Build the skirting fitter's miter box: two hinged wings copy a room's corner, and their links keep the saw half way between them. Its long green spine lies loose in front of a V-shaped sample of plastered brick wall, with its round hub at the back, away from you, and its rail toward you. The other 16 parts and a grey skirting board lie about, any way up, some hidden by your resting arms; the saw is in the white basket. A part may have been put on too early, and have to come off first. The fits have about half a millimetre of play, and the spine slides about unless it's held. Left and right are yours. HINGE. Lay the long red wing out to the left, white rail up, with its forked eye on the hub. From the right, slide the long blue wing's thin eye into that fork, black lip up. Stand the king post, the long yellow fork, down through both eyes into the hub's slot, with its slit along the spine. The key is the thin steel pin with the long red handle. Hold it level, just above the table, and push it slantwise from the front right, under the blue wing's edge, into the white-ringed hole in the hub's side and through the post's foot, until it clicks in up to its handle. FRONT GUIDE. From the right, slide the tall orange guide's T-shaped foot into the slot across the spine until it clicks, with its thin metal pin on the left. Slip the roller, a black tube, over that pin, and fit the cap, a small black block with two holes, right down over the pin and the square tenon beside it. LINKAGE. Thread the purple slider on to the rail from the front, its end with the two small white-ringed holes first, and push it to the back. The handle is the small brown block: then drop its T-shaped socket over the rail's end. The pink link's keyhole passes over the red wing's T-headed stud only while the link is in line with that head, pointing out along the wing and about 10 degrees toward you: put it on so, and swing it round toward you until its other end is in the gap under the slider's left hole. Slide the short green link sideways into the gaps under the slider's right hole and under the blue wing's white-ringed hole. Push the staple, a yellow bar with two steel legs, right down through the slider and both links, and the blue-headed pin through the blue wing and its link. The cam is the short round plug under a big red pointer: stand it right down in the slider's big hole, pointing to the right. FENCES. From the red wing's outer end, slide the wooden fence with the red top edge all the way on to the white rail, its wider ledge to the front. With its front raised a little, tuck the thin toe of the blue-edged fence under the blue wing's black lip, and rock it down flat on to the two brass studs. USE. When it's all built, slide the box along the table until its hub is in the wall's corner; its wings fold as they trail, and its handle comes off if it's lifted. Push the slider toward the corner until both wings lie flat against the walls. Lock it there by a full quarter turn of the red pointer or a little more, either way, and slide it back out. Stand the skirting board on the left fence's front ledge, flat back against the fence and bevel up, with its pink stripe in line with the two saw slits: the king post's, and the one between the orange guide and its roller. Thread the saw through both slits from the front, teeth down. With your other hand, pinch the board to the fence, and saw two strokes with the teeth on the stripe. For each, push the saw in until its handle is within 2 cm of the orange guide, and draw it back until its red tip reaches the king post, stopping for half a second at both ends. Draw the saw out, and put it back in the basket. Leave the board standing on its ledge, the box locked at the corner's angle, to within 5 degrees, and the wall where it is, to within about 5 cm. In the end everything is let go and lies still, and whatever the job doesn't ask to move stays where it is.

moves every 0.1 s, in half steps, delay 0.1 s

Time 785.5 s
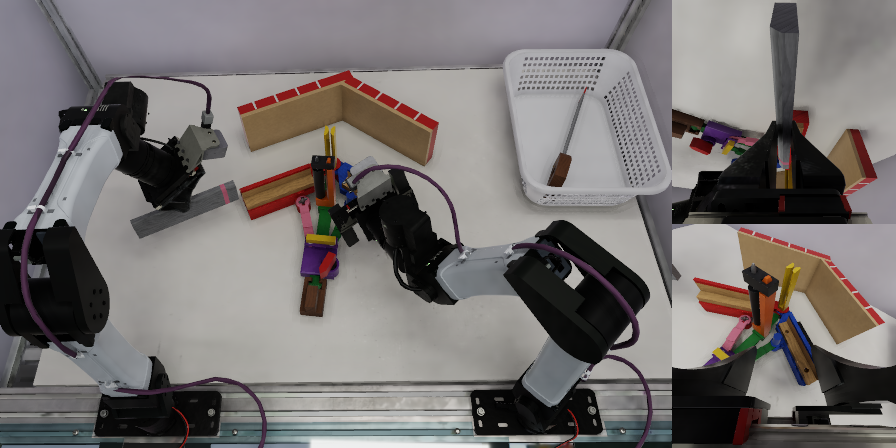C560 R504707387456524586584478549088 L430701379541589520453502588014

L565476563506498499490
L554478552506500499490
L555480550507498498490
L558482550507498498490
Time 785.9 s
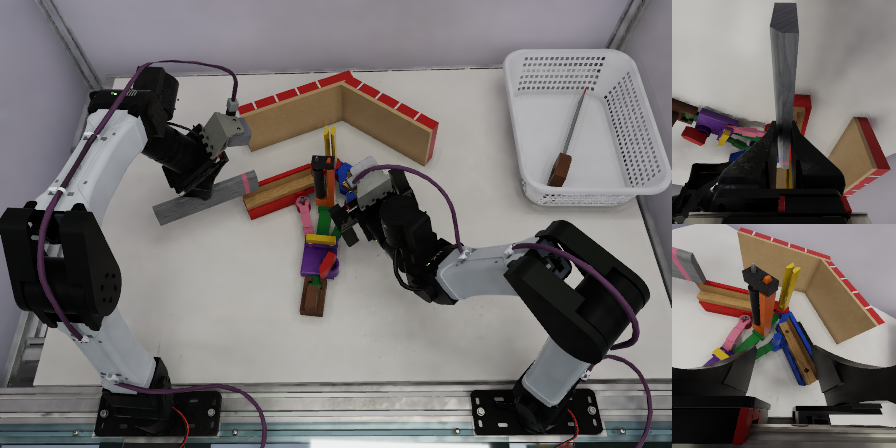C560 R504707387456524586584478549088 L439700385541589518455503589014

L572480561510498497490
L559482551510498497490
L565482547511498496490
L566482546511496496490
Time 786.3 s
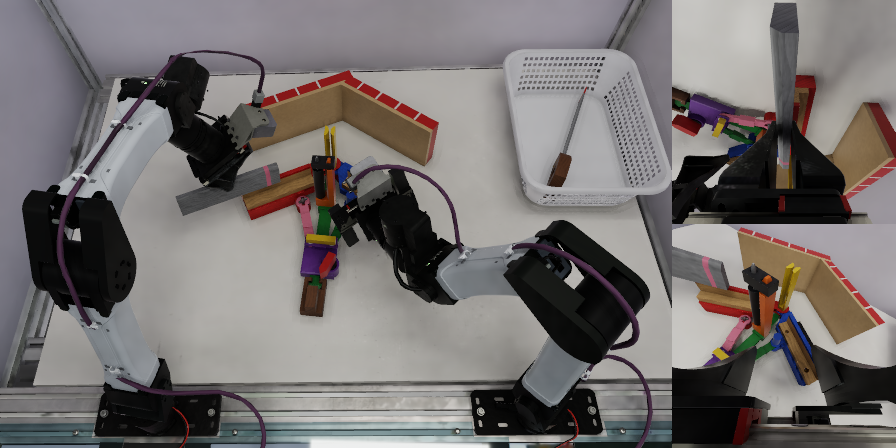C560 R504707387456524586584478549088 L449701389542589516457504590014

L578480556511498496490
L563482549511498496490
L569486541509498495490
L569486538509496495490
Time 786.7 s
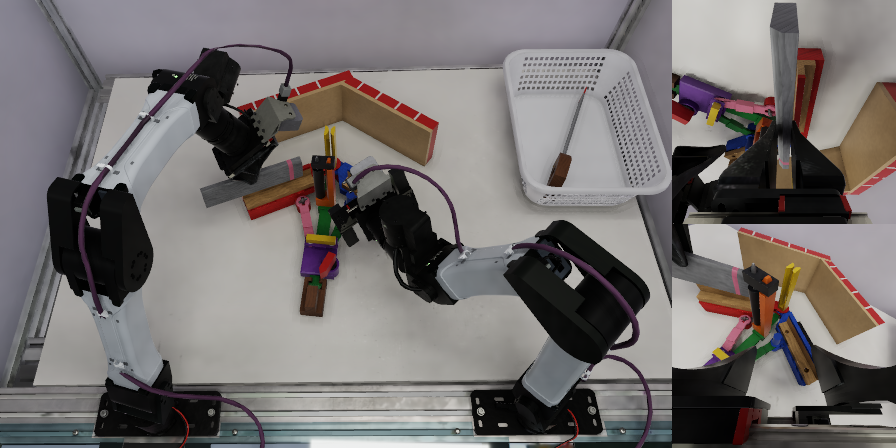C560 R504707387456524586584478549088 L459702393543589515459504591014

L574482542512496494490
L580486544512498494490
L576486536511498493490
L564486535511498493490
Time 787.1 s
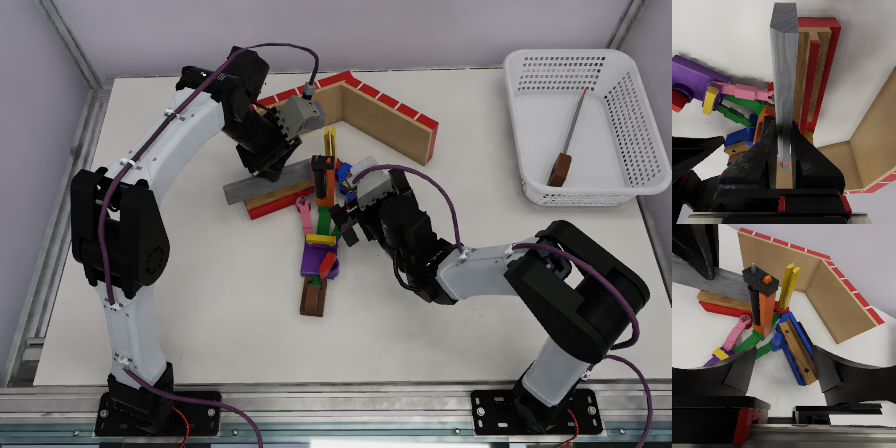C560 R504707387456524586584478549088 L469703395543589515460504592014

L544482531511496493490
L526490532512496494490
L513496535512494494490
L509502535512496494490
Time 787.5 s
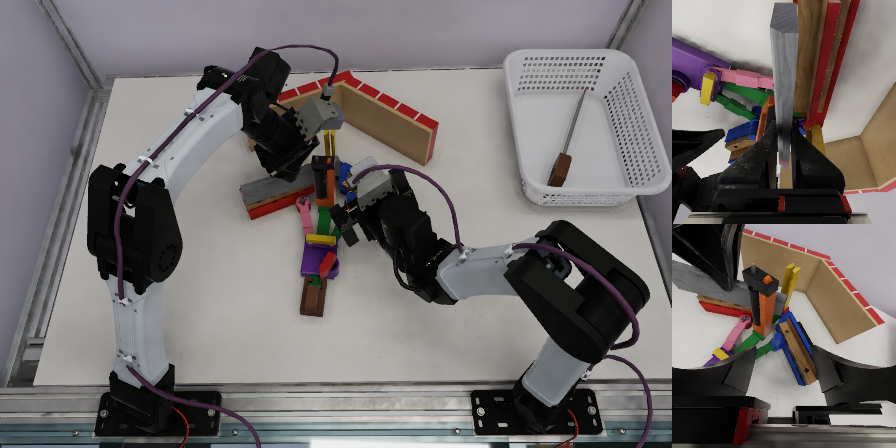C560 R504707387456524586584478549088 L475704396544589515461504592014

L508508532509496495490
L505514526508496496490
L503512522505496496490
L501512521505496496490
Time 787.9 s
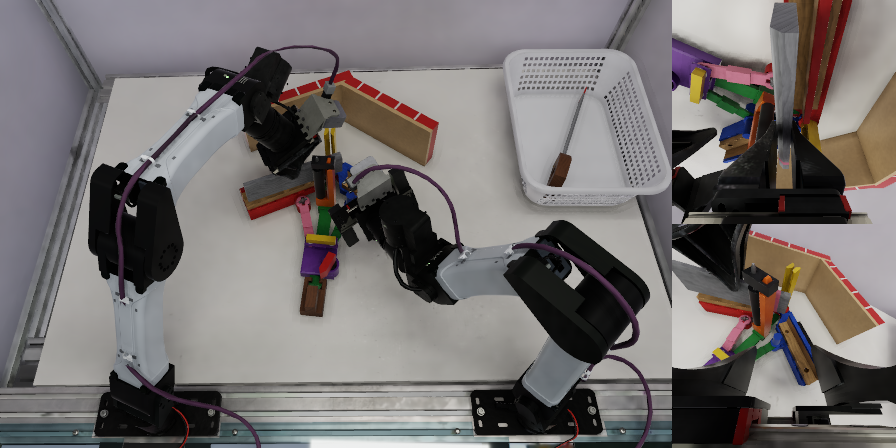C560 R504707387456524586584478549088 L476705398545588517461502592014

L502510524505496496490
L500510523505496496490
L500510523505496496490
L498508522505496496490
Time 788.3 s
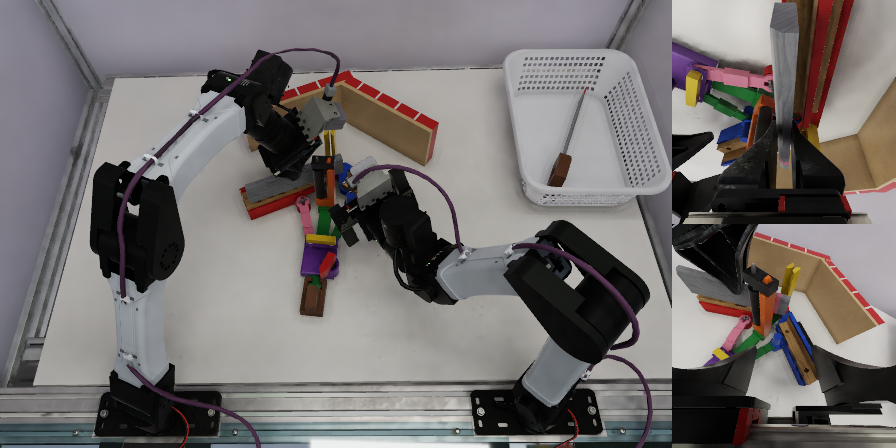C560 R504707387456524586584478549088 L476707398545588517461502592014

L498504519505496496490
L498500519505496496490
L498500519505496496490
L498498519505496496490
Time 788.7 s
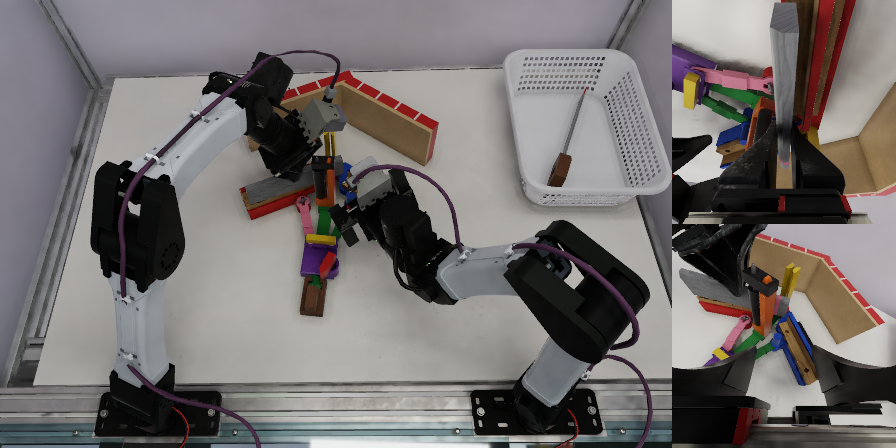C560 R504707387456524586584478549088 L476708399545588517461502592014

L498498519505496496490
L498498516504496498490
L497500513
L499500507
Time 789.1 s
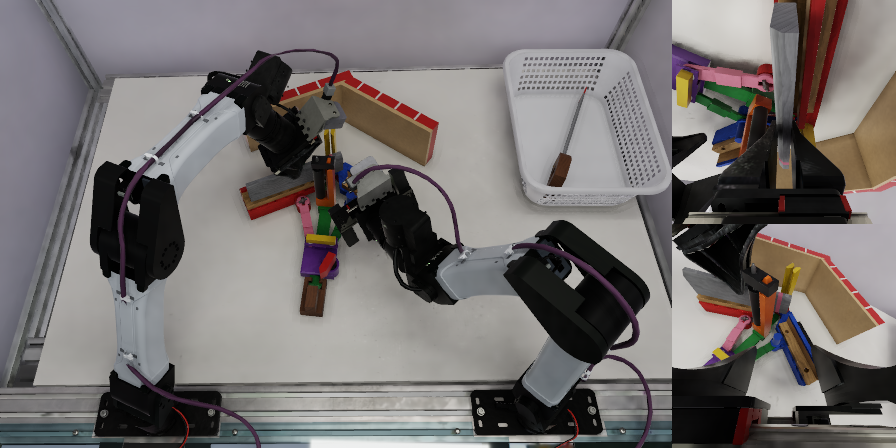C560 R504707387456524586584478549088 L476708400545587519460501592014

L499498504
L500496503
L500494503
L500494503
L500494503
L500494503
L500494503
L500494503
L500494503
L499488504
L499484504498500499490
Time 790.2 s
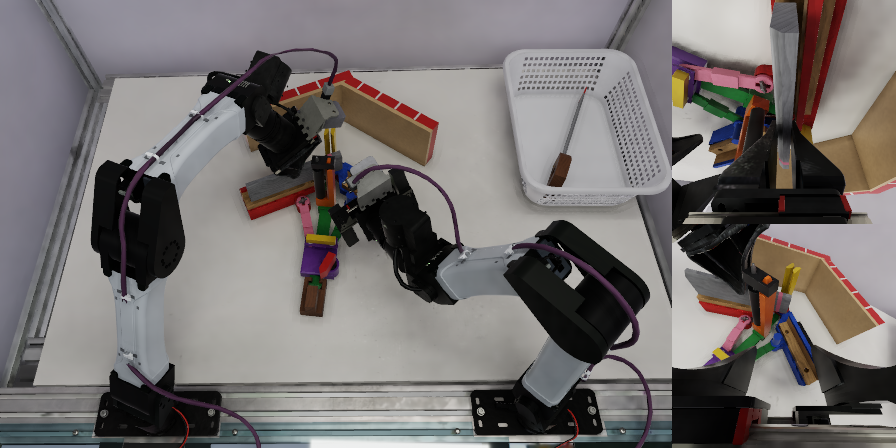C560 R504707387456524586584478549088 L476708401545587519459501591014

L499488502
L496498495
L497508490493500499490
L496510492493500499490
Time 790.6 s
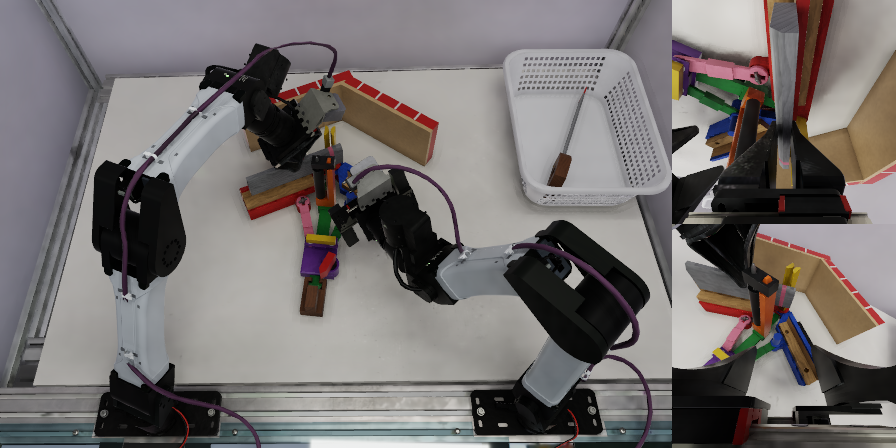C560 R504707387456524586584478549088 L476706403546586521459500591014

L498512493
L498514493
L496512495
L498510496
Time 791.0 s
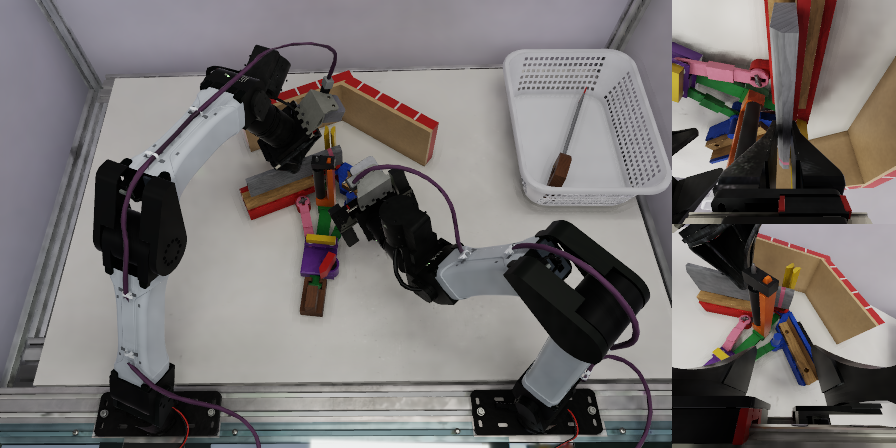C560 R504707387456524586584478549088 L476706403546587520459501591014

L498510496
L499510494
L499508494
L499506494
L499506494
L499506494
L499506494
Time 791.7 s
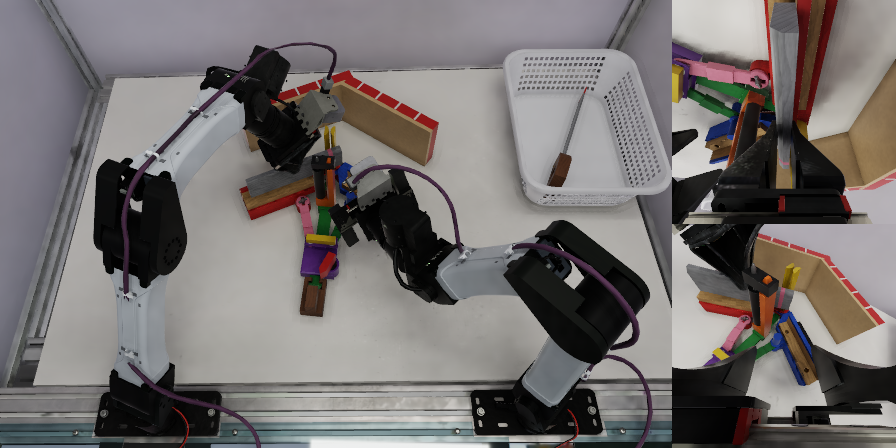C560 R504707387456524586584478549088 L476707403546587520459501591014

L499506494
L499506494
L499506494
L499506494
L499506494
L499506494
L500502490
L500496487
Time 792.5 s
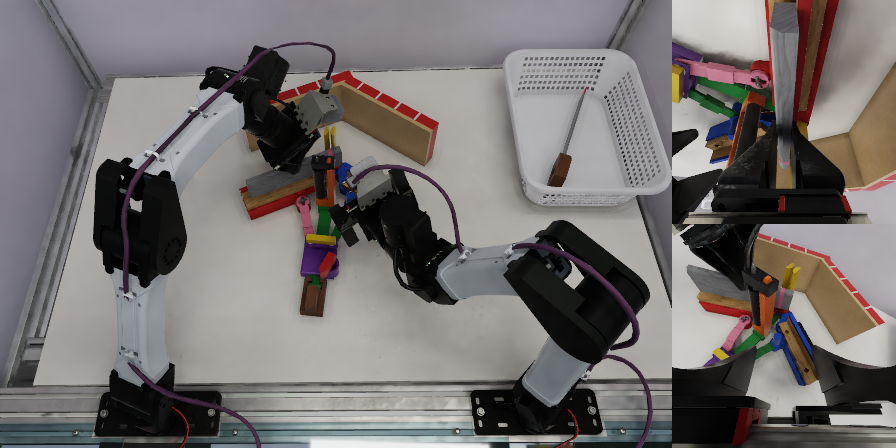C560 R504707387456524586584478549088 L476707402546587519459502591014

L501494488
L503490492
L502490494
L504492495
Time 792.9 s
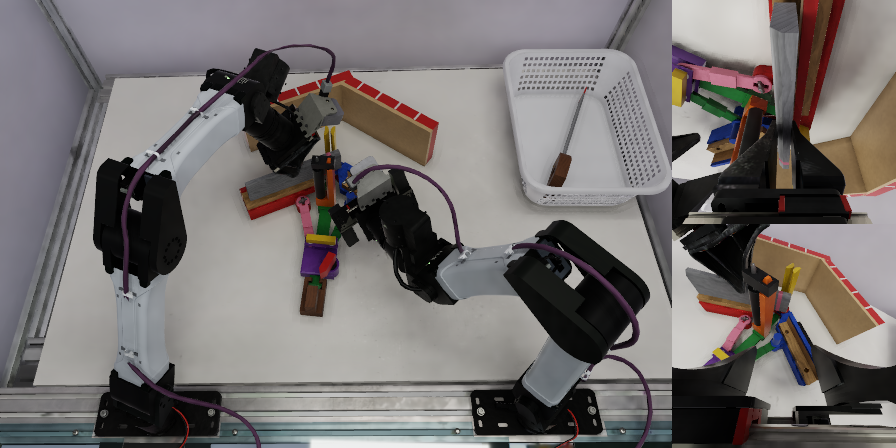C560 R504707387456524586584478549088 L476709401546587518459503591014

L502492497
L502494497
L503494500
L503496500
L503494500
L503494500
L503494500
L504492501
L503492502
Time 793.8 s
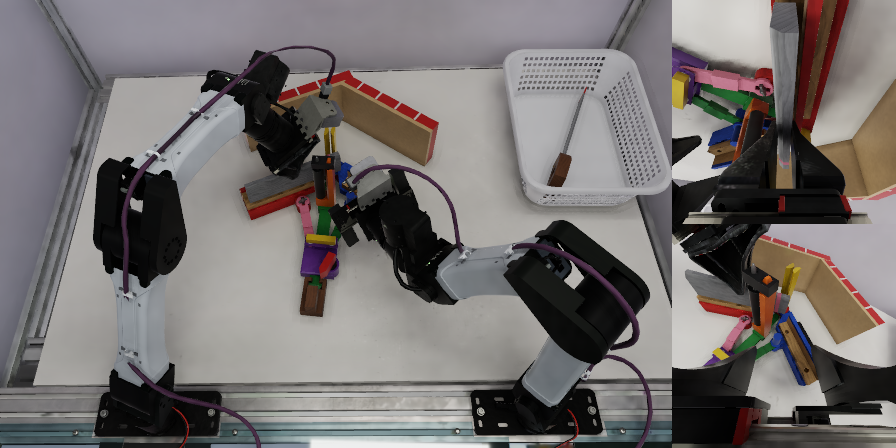C560 R504707387456524586584478549088 L475709401545588517459504591014

L505490504506502499490
L505488504506502499490
L505490504
L503490502
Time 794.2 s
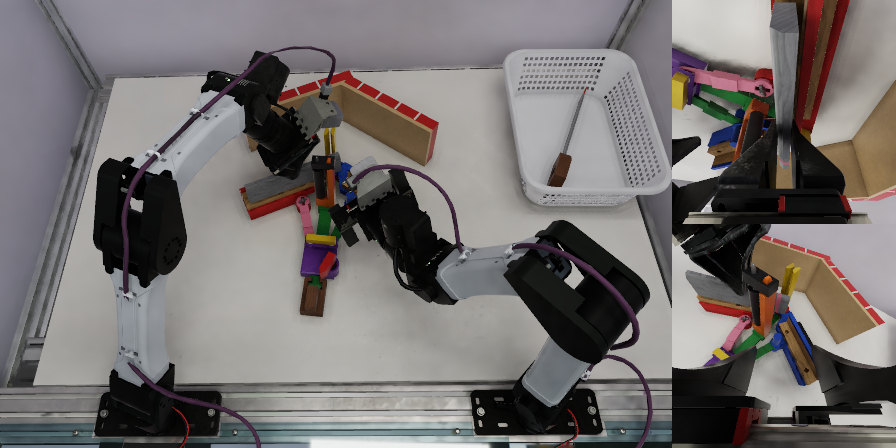C560 R504707387456524586584478549088 L475709401545587517459504591014

L502490501
L503490500
L503492500
L503492500
L503484500
L503476500506502499490
L503476500
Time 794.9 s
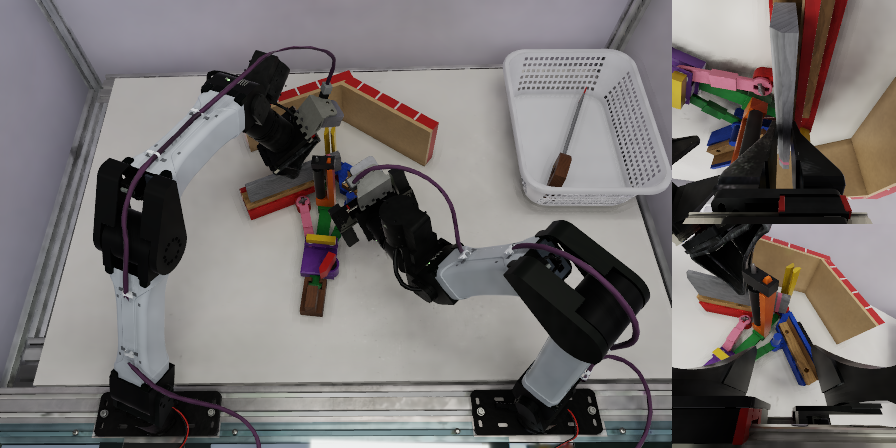C560 R504707387456524586584478549088 L476709401546587518459503591014

L502480501
L500488500
L499498502
L499500502
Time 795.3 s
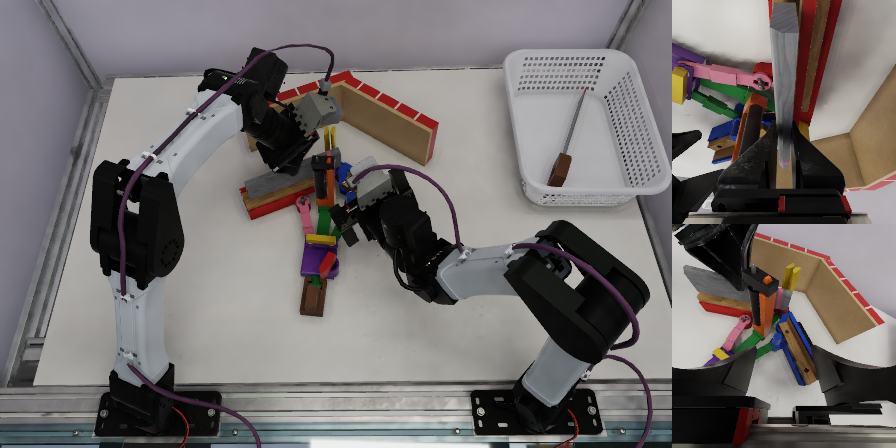C560 R504707387456524586584478549088 L476707402546587519459502591014

L500502503
L500504503
L500506503
L500506503
L499506502
L499506502
L499506502
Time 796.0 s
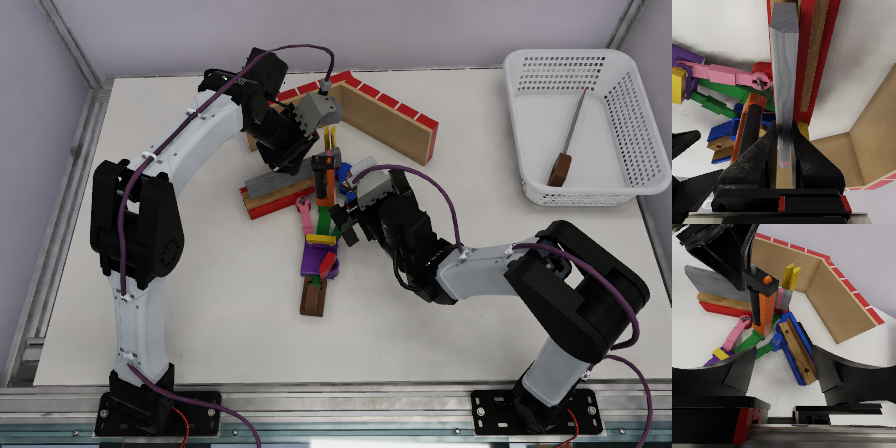C560 R504707387456524586584478549088 L476707402546586520459501591014

L500504500
L500504500
L500504500
L500504500
L500504500
L499504502
L499504502
L499504502
hold
L501506498
L502508497497500500490
L500512500
L499514502
L499518504
L499522504
L500526503
L500530503
L500526500
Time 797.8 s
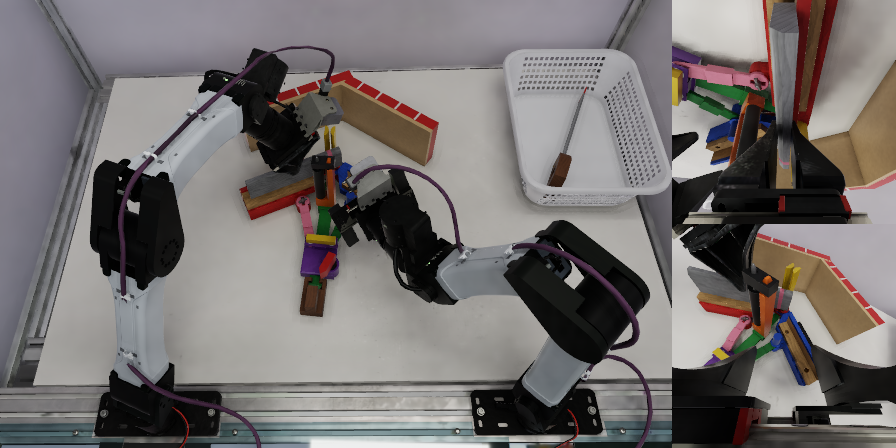C560 R504707387456524586584478549088 L476708402547586520460500591014

L502524501
L500522500
L500522500
L501522498
L501522498
L500520500
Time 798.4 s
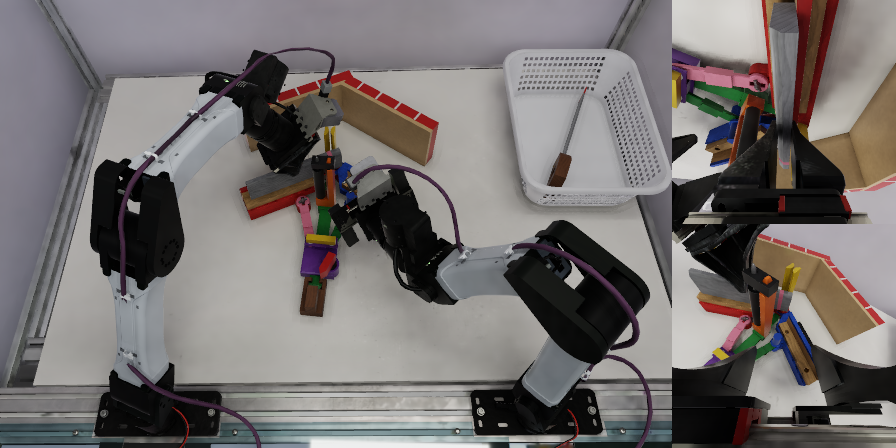C560 R504707387456524586584478549088 L476708402547586520460500591014

L500516500
L501508498
hold
hold
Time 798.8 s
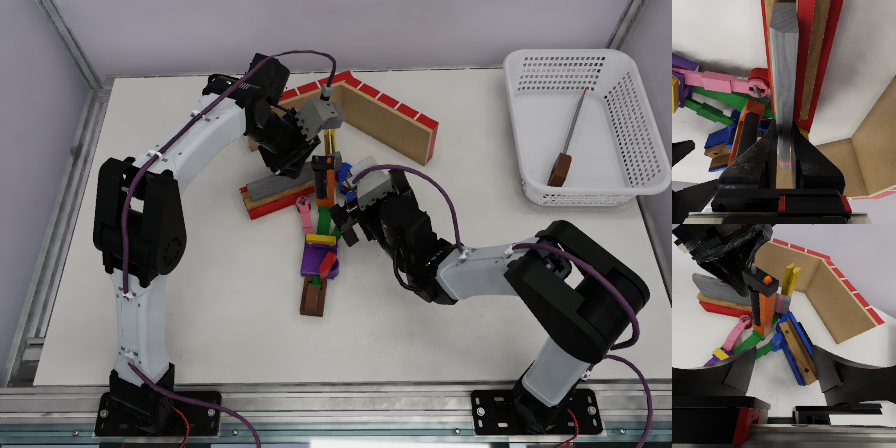C560 R504707387456524586584478549088 L476711402546587519460501592014

L501500498499500502523
L500500500499500502523
L500500500499500502521
hold
L500496500
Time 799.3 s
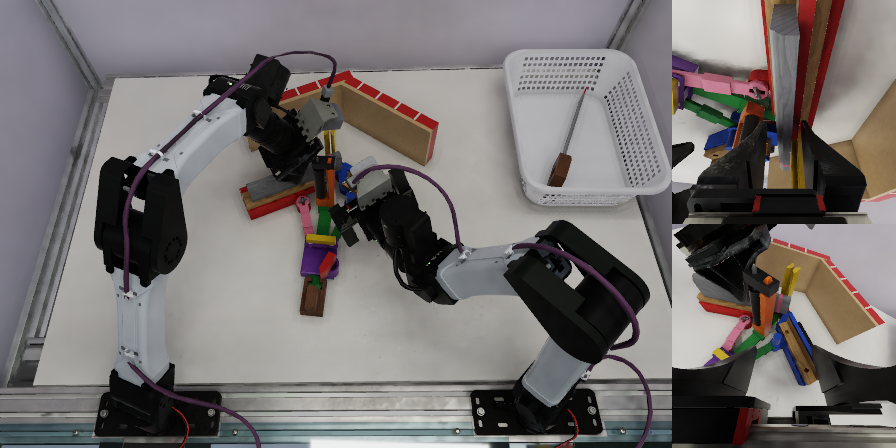C560 R504707387456524586584478549088 L476712402546587518460502592036

L500494500
L500494500
L499484502
L497474500
L497462500
L495456496
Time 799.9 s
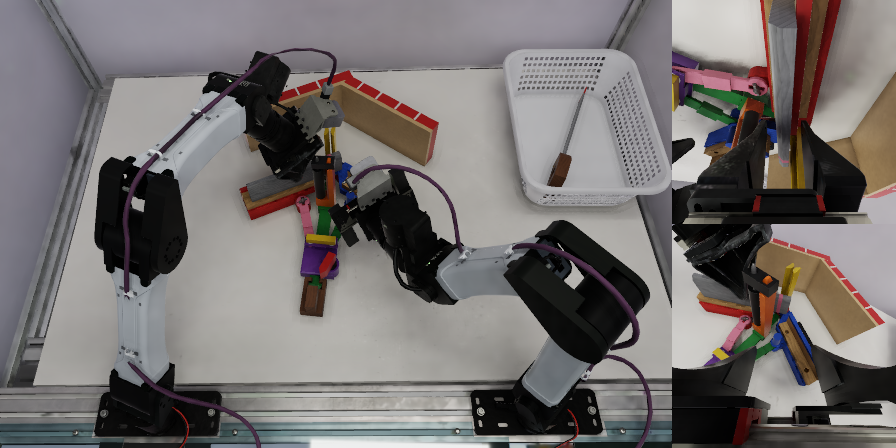C560 R504707387456524586584478549088 L476710403546587519460502592036

L492444494
L490434490498498499500
L484458498503498487500
L478488503505496474500
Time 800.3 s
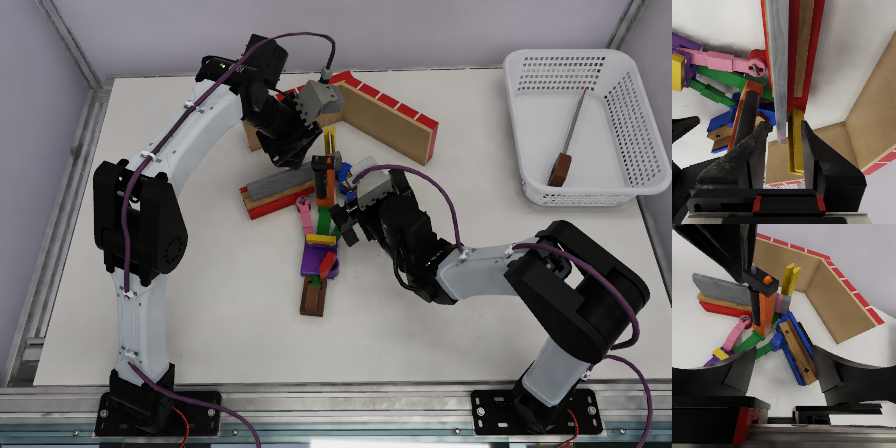C560 R504707387456524586584478549088 L476702404547586520460500592036

L469508504511496460500
L466502512521496450500
L473482515533498444500
L487468517540502445500
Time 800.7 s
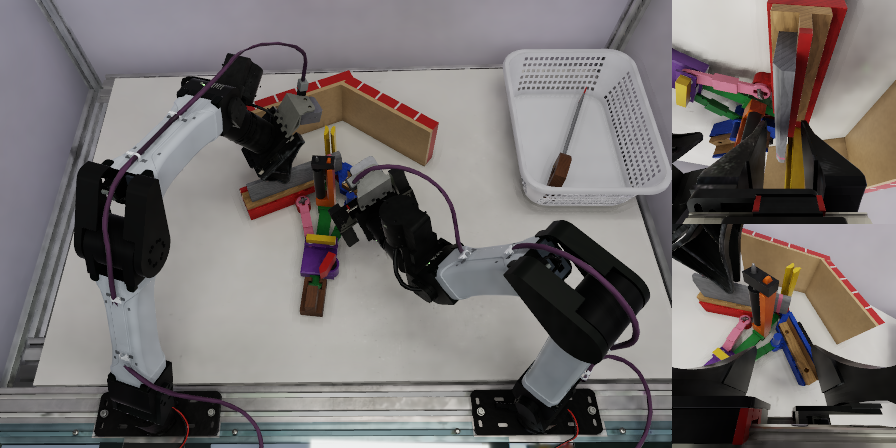C560 R504707387456524586584478549088 L470709401556580519456509590036

L498460516538504454500
L503458512535506461516
L502460507530506468516
L498464499526506472511
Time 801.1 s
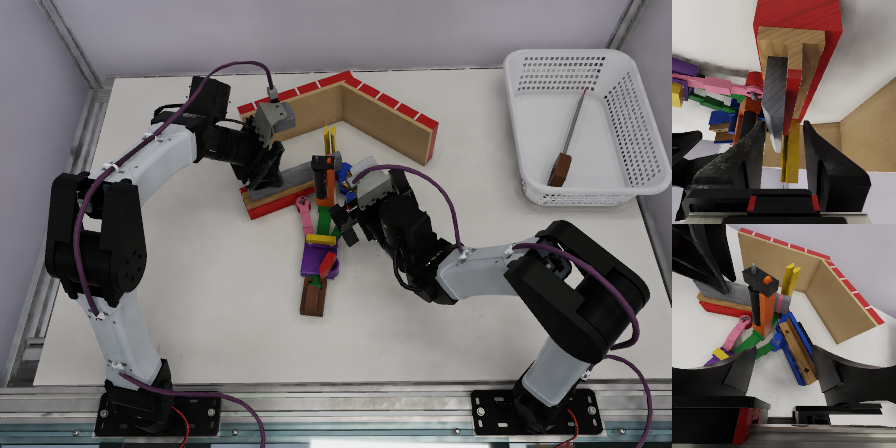C560 R504707387456524586584478549088 L467710401569567528457507590046

L492466497521504476500
L491466495522502479500
L491468493520502480500
L490472490519502479500
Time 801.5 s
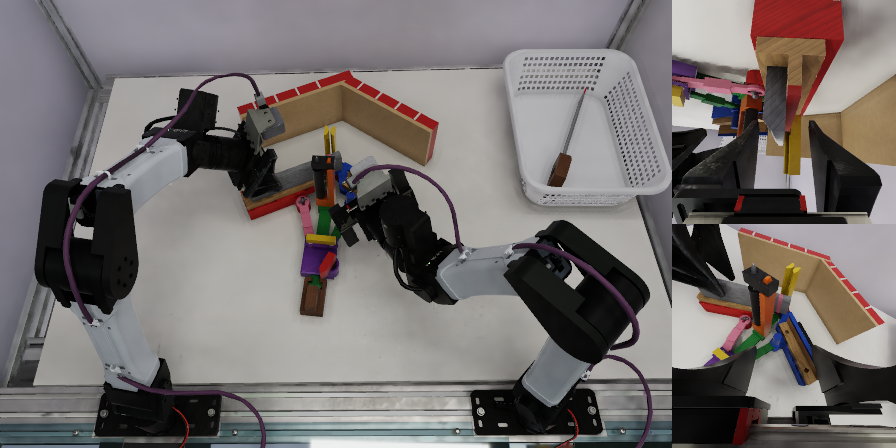C560 R504707387456524586584478549088 L466711400575559531459505591052

L494470495516502482500
L497468500513502487500
L500468500510502490500
L501468498509502492500
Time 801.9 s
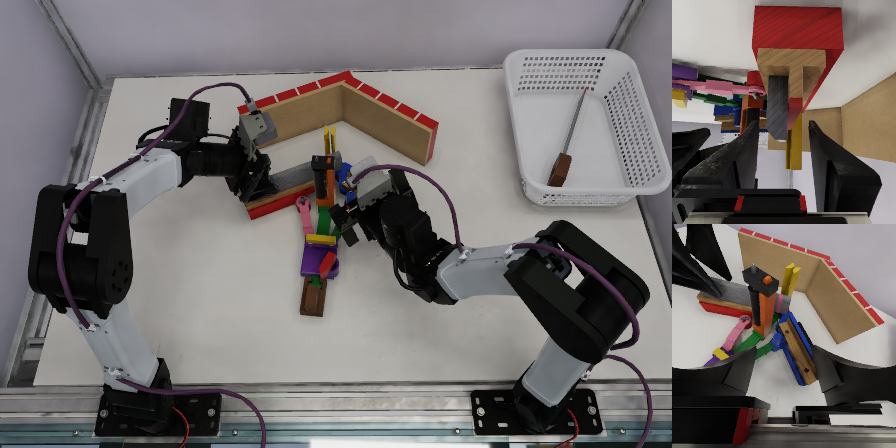C560 R504707387456524586584478549088 L465711399577554533459503591052

L498470499509502492500
L498470499509500492500
L498474499508500493500
L497484498504500495500
